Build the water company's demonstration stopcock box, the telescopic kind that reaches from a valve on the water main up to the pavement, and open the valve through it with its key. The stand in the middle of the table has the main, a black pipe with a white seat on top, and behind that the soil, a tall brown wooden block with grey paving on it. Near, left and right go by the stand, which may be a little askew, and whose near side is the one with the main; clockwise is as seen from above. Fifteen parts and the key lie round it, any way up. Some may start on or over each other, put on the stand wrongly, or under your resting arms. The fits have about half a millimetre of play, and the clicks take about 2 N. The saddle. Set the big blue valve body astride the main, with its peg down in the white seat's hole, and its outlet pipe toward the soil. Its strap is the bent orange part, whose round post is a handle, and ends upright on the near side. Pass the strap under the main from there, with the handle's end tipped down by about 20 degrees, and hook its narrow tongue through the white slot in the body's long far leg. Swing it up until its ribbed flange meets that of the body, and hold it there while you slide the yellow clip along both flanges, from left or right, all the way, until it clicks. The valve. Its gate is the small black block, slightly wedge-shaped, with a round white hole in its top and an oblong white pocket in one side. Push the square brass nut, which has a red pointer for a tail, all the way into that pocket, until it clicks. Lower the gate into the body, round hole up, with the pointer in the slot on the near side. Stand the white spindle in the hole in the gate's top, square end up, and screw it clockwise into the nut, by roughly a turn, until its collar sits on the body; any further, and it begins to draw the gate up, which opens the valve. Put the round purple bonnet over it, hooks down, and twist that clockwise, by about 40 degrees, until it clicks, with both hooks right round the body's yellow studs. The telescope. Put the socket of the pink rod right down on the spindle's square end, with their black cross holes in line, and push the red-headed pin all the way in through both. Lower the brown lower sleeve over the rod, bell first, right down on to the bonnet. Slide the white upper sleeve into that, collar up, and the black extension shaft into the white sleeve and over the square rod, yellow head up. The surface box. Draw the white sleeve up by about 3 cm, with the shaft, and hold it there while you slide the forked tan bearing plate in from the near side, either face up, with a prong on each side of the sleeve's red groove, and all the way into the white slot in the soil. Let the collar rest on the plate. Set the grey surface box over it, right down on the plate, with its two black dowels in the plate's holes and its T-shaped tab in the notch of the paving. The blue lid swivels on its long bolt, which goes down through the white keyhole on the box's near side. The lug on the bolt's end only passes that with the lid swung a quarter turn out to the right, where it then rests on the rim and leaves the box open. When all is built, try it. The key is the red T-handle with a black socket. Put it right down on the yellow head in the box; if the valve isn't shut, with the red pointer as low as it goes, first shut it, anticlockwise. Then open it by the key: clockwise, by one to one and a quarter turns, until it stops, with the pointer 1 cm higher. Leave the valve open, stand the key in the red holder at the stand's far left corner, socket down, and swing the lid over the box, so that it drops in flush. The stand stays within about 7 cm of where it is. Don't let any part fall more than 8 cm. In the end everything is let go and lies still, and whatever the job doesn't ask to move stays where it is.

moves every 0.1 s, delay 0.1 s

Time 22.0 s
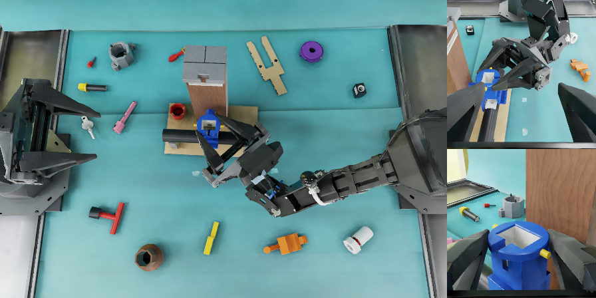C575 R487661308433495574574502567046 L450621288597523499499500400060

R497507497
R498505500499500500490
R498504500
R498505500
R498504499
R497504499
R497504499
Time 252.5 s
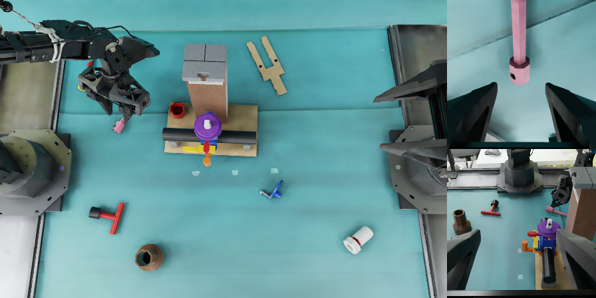C575 R550610288402517500501502600061 L435685320485594470590500455039

hold
R500498500
R500498501
hold
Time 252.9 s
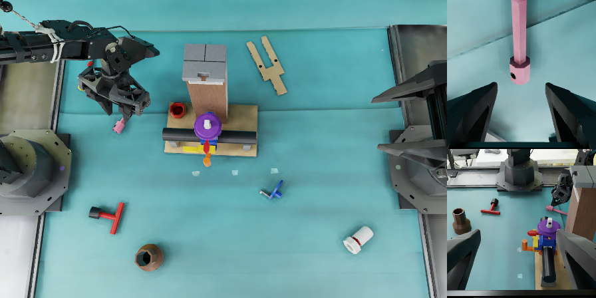C575 R549610288402518501501501600061 L435685320485594470590500455039

hold
hold
R500498500
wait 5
L500502499
L498504497501501501500
L497506495
L497506494501501502500
L497506495501501502500
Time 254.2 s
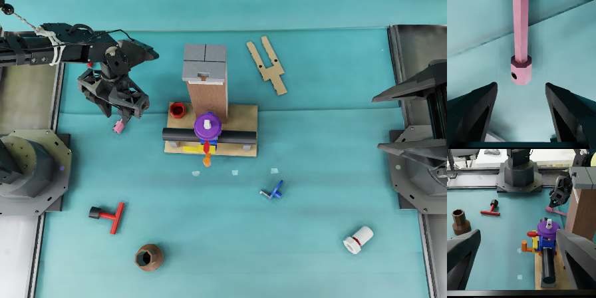C575 R549610289402517501501501600061 L434686319483594470589502455039

L497505495501501502500
L497507496
L498509496
L499508497
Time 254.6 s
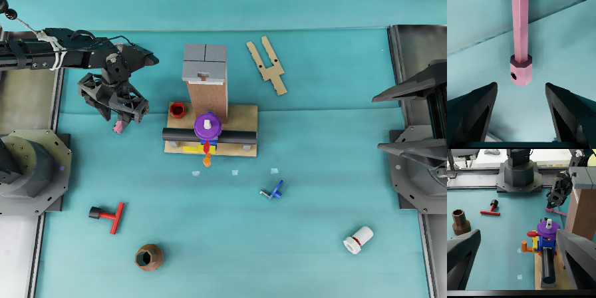C575 R549610289402517501501501600061 L433688317482594471589503455039

L498509497
L497510497
L498509497499501501500
L497510497
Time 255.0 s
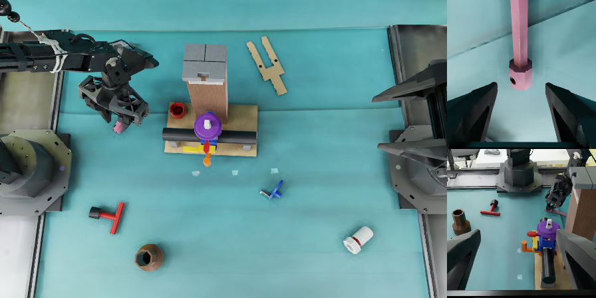C575 R549610289402517501501501600061 L433690317482594472589503455039

L498511497
L498510497
L498510497
L497511496
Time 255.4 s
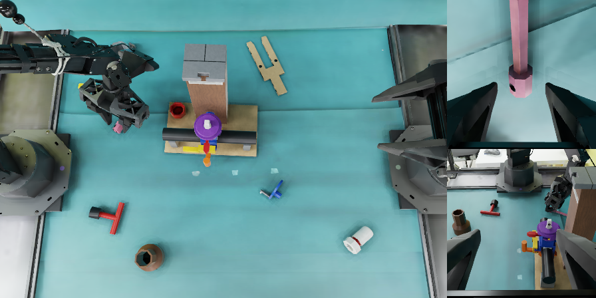C575 R549610289402517501501501600061 L432692316482594472589504455039

L497510496
L498508498
L498508498
L498508497
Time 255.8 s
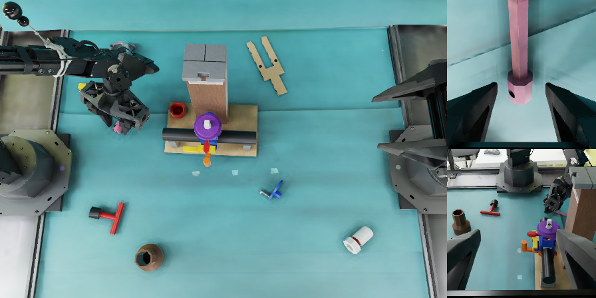C575 R549610289402517501501501600061 L432694316482594472589504455039

L499507498
L498507498
L498507498
L499508498
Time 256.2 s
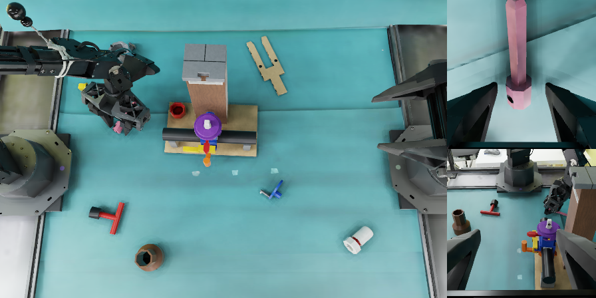C575 R549610289402517501501501600061 L432695316482595473589503455039

L500500500500500500500
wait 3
L499501499
L500500499
L501499500500500500461
L499500499500500500461
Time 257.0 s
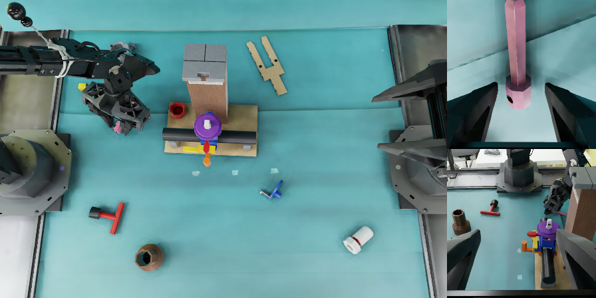C575 R549610289402517501501501600061 L432695316482595472589503454031

L500500500500500500476
L501500501500500500483
L500500500500500500483
L500501500500500500483
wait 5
L503488499502501498490
L507475499505501497490
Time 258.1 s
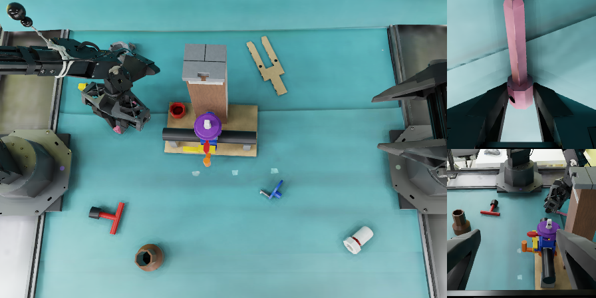C575 R549610289402517501501501600061 L432695316483595473589503454018

L524466498517503490490
L540464498528505483490
L552462496535508477490
L553461495536508476490
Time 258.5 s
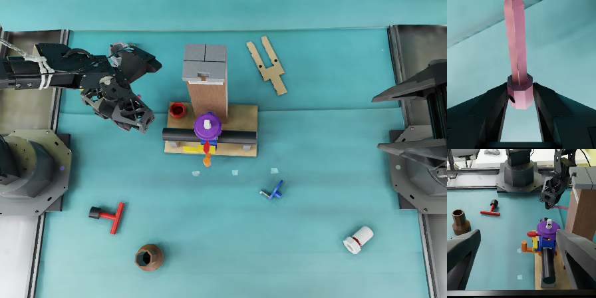C575 R549610289402517501501501600061 L441684315494600495588503453018

L551462495534509477490
L549462496533509478490
L548463496532509479490
L548463497531509480490
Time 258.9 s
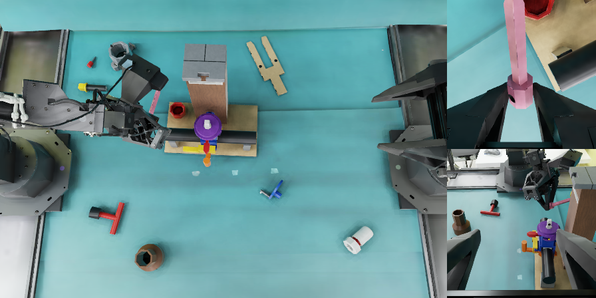C575 R549610289402517501501501600061 L457673312520592535585501448018

L550461497532508480490
L552459497533508480490
L553457495535508479490
L556455492536509478490
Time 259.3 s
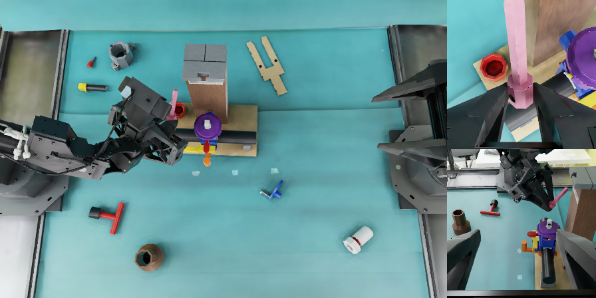C575 R549610289402517501501501600061 L473661311543566562582501442018

L549463492532508480490
L541471492526507483490
L526488496516504490490
L515500497508502495490
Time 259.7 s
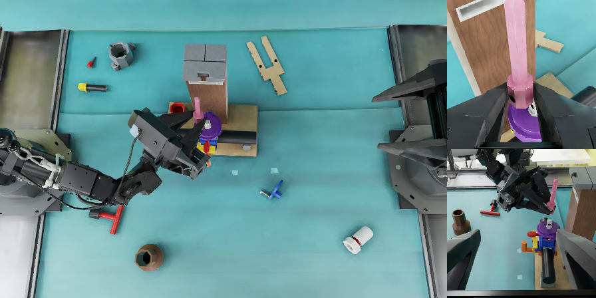C575 R549610289402517501501501600061 L487652308559532574577505437018

L508504499503501497490
L506504499502501498490
L504502500
L503500500
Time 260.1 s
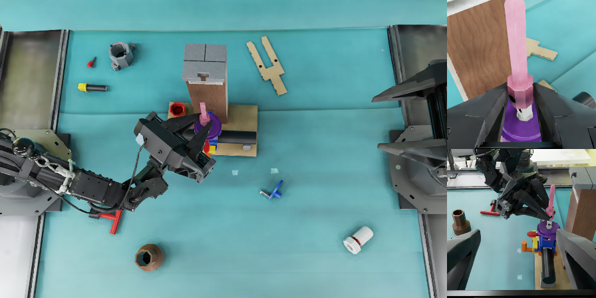C575 R549610289402517501501501600061 L489654308561527575577504436018

L502497501
L502497501
L502497501
L502497500
L501498500
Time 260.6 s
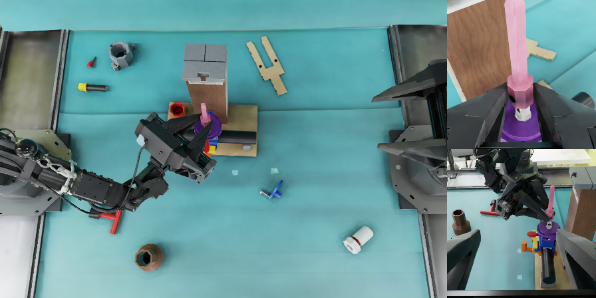C575 R549610289402517501501501600061 L490654307561527575577505436018

hold
hold
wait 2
L501498502500501499490
L501497505499503498490
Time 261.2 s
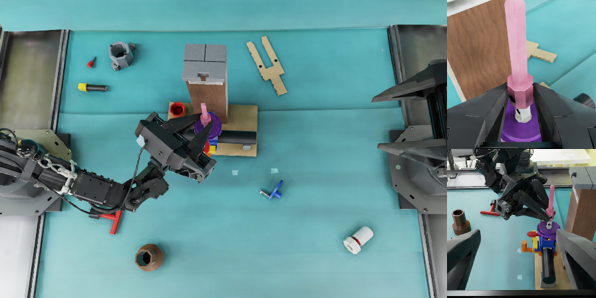C575 R549610289402517501501501600061 L490654308561526575576505436018

L501499506498504498490
L499500507498505499490
L498500503499503500490
L499501499
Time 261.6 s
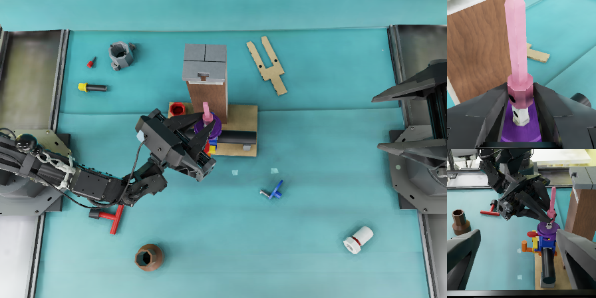C575 R549610289402517501501501600061 L491655308565526571573504432018

L499499499
L499500499
hold
L498500501
hold
L498500501
hold
hold
hold
hold
L500498500
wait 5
L499500500
L499502499
L499504498
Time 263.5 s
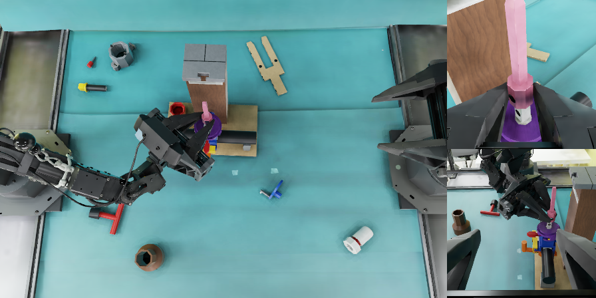C575 R549610289402517501501501600061 L490655308566526571573503431018

L500504499
L500505502
L500507504
L500510503
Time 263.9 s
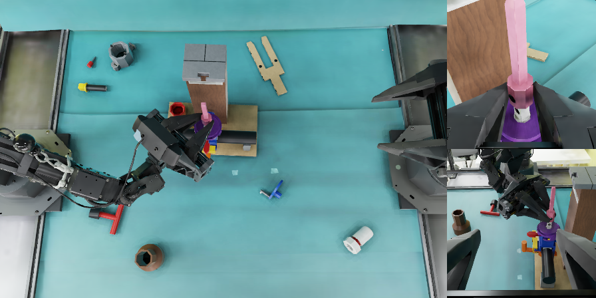C575 R549610289402517501501501600061 L490655308566526570573502431018

L500513503
L500514503
L500514504500500502490
L500514504
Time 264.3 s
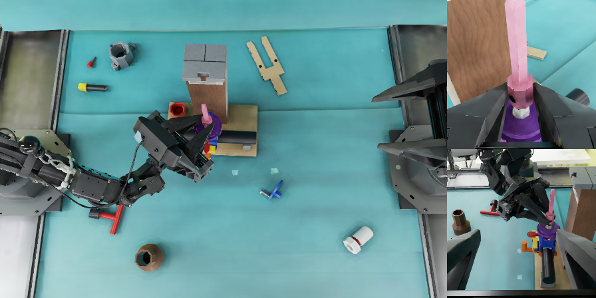C575 R549610289402517501501501600061 L490657308567526570572501431018

L499513504
L499512504
L499510503
L499509503
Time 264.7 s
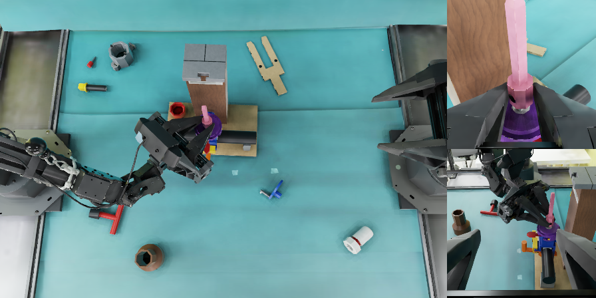C575 R549610289402517501501501600061 L490659308567526570572501430018

L500508502501500502490
L500508499
L500508500
L500506500
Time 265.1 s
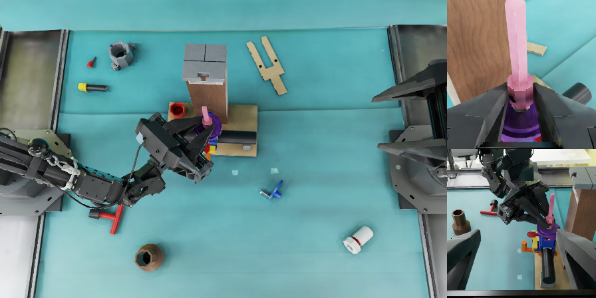C575 R549610289402517501501501600061 L490660308567526570572502430018

L500507501
L500506500
L500506500
L500506501
L500505500
L500503501
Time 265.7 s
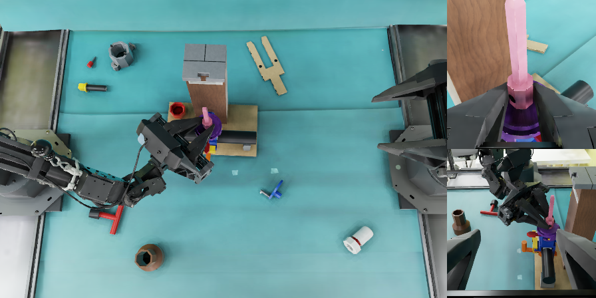C575 R549610289402517501501501600061 L490661308567526570572503431018

L500502500
hold
L500502500
hold
L500502499
hold
L500502500499501501518
L500501500499501500518
L500501500499501500514
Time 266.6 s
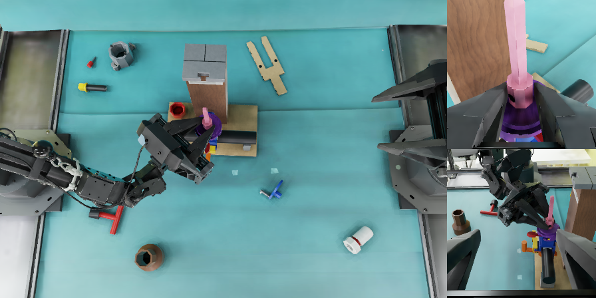C575 R549610289402517501501501600061 L490661307567527569571503430026

L499499501
L500498501
L500498501
hold
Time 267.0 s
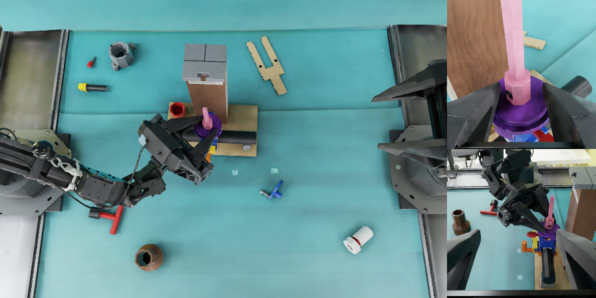C575 R549610289402517501501501600061 L490662307567527569571503430034

L490494491
L480492481
L464493486500497509500
L453497494499495518500
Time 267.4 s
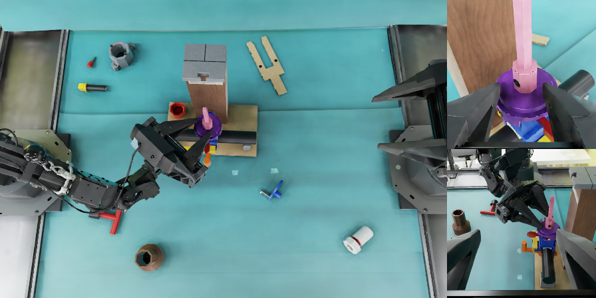C575 R549610289402517501501501600061 L486661305566528570572505430034

L445506518495491526500
L443513533491490531500
L444518541486490530500
L444520543482489528500
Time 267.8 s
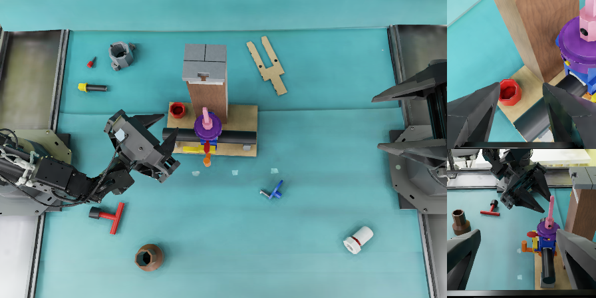C575 R549610289402517501501501600061 L467663311547551572571527435034

L444520541479489523496
L446520539476489518500
L446520539475487512500
L448520539475486507500
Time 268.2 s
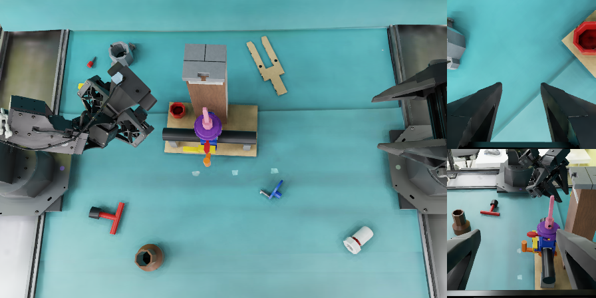C575 R549610289402517501501501600061 L447670326518577561570533437031

L449518539477484501500
L451518540478483497500
L452517540482483492500
L453517541485482489500
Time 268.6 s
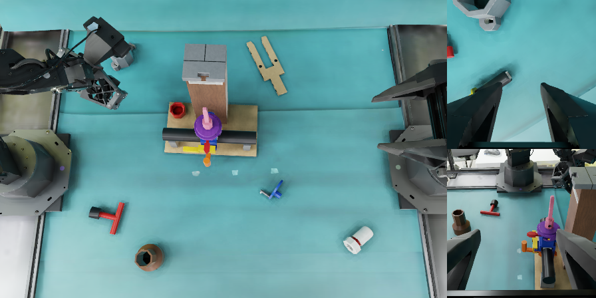C575 R549610289402517501501501600061 L427676341506592539579520442031

L457516539490483488500
L460515536493484489500
L475516528497489491500
L488517521499493494500
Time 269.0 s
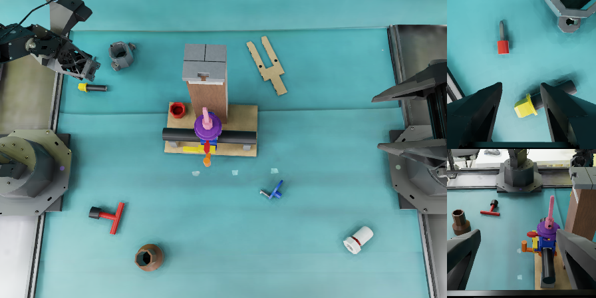C575 R549610289402517501501501600061 L411682353509595529590505456031

L500511513500497496500
L503504507
L503500505
L503500505
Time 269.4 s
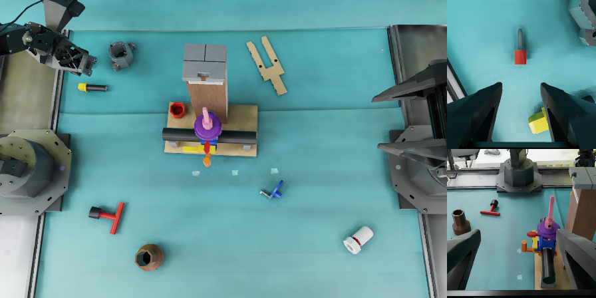C575 R549610289402517501501501600061 L409686356511595528591501460031

L502500505
L503499505
L501499504
L501498504
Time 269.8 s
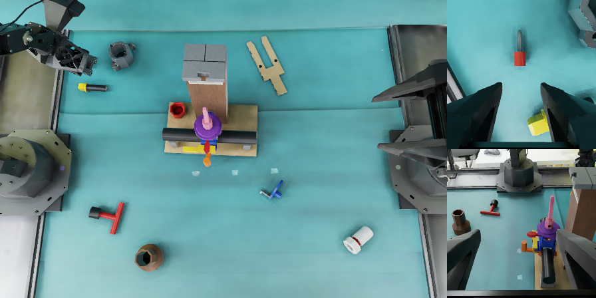C575 R549610289402517501501501600061 L409686356512595528592500460031

L501498504
L501499503
hold
hold
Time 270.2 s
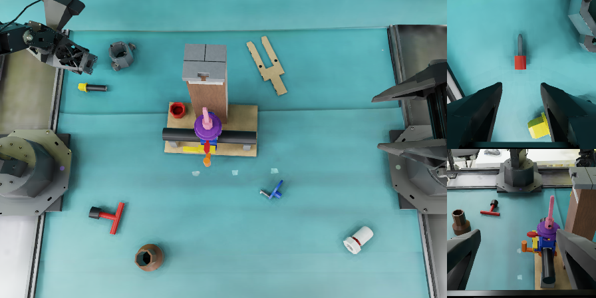C575 R549610289402517501501501600061 L409686357512595528592500460031

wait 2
L500502501501501500500
L500505502
L499508501501501499500
L499509499501501499500
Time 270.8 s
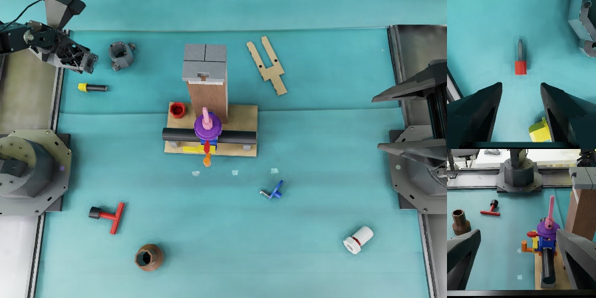C575 R549610289402517501501501600061 L410686358513595530591500459031

L498510498
L499512496
L498510495
L499510494
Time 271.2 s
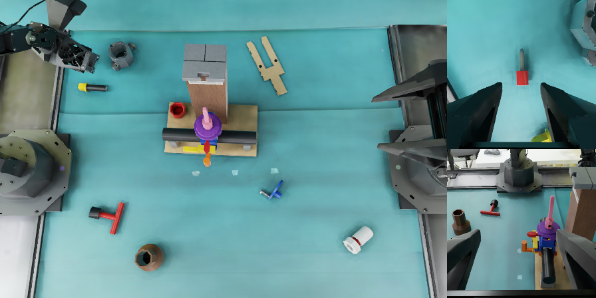C575 R549610289402517501501501600061 L410688360514594532591500458031

L501511494498501500500
L501510494
L501510494
L500511495
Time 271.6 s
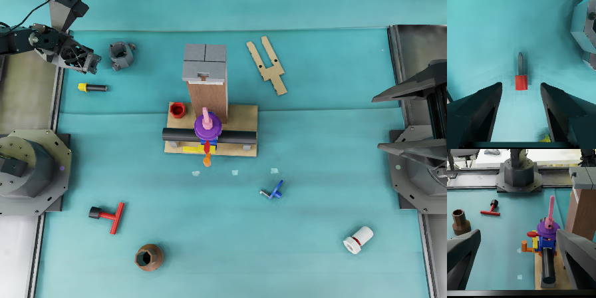C575 R549610289402517501501501600061 L410690361515594532591500458031

L500510494
L500510494
L501510495
L500509494
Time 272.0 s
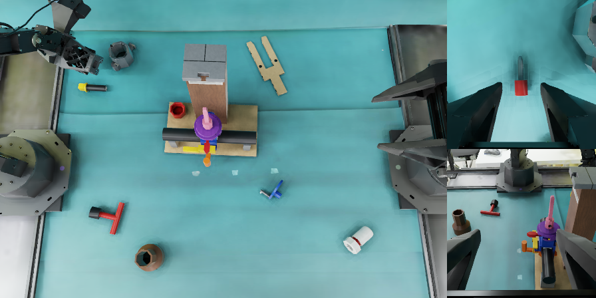C575 R549610289402517501501501600061 L410692361515594532591500458031

L500508494
L500507493
L500508493
L500508493
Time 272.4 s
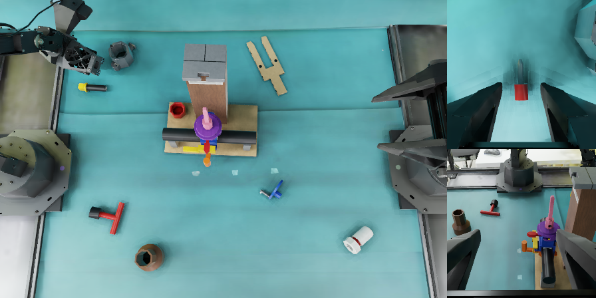C575 R549610289402517501501501600061 L411694362515594532591500458031

L500508492
L500508492
L500508491
L499509491
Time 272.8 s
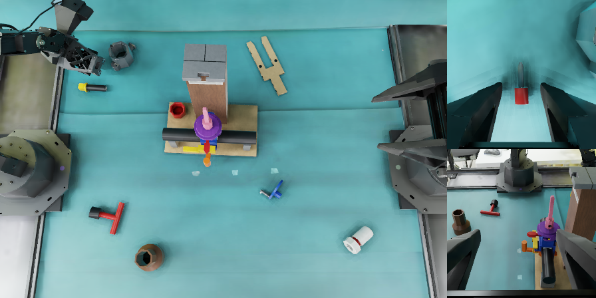C575 R549610289402517501501501600061 L411694362515593532591500458031

L500500500500500500500
L500500500
L500501498
L500501498
L500501498
L500500498
L500501498499500500469
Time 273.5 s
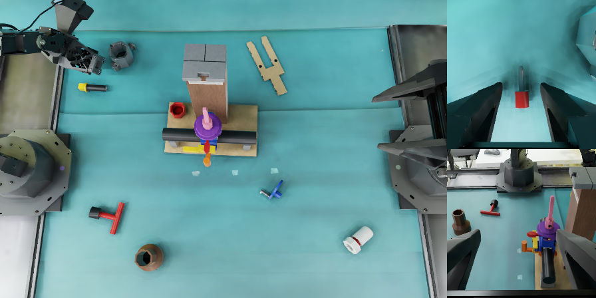C575 R549610289402517501501501600061 L411694363515593533591500458031

L500501498499500500469
L500500498500500500483
L500501498500500500492
L500501498500500500492
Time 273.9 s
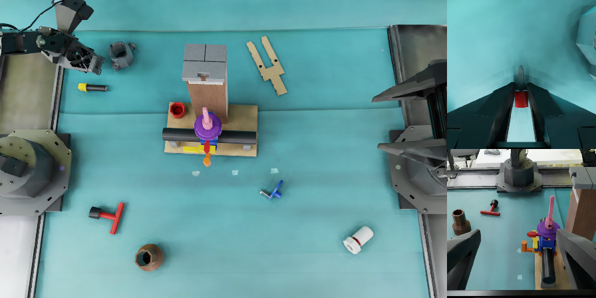C575 R549610289402517501501501600061 L411694363515593533591500458009

L500500498500500500492
L500500498
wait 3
L503489496501502500492
L507477494502504500492
L525471479505514500492
L542471466508522500492
L553473455510528500492
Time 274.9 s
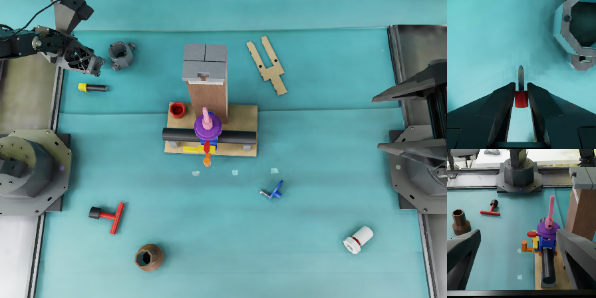C575 R549610289402517501501501600061 L416688358518592535587502450009

L555475452510530500492
L554475451511531500492
L553474451511531500492
L552474451512531500492
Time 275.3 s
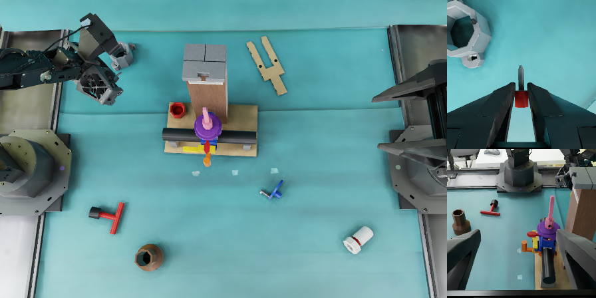C575 R549610289402517501501501600061 L436678341533587537563509423009

L553474452512530500492
L556471454512530499492
L559468455513530499492
L557469456512529499492
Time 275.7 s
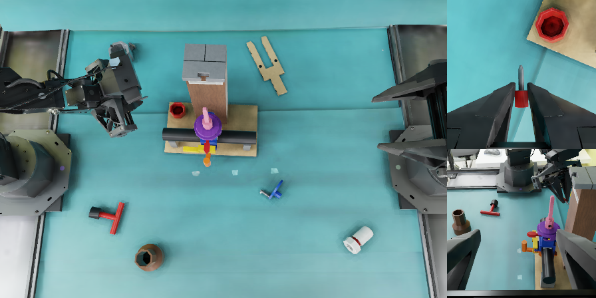C575 R549610289402517501501501600061 L454670323546582533531520407009

L555471456512528499492
L549475464509523499492
L544480471508518499492
L535487485505510499492
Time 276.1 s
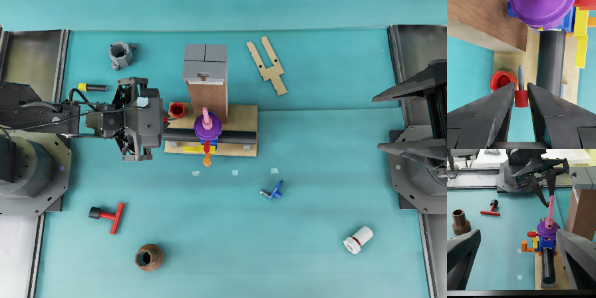C575 R549610289402517501501501600061 L471662308556578526501532405009

L528492494502504499492
L522494500
L518495502
L513495502
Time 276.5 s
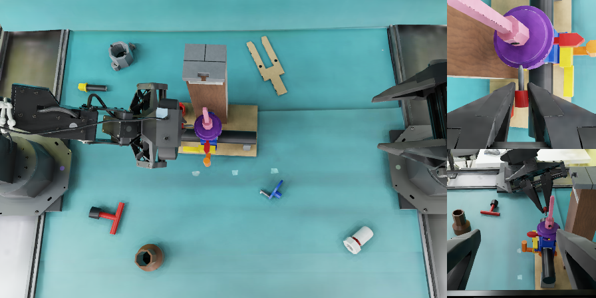C575 R549610289402517501501501600061 L478661306558578525495534406009

L508496502
L506495502
L506495502
L506495502
L506495501
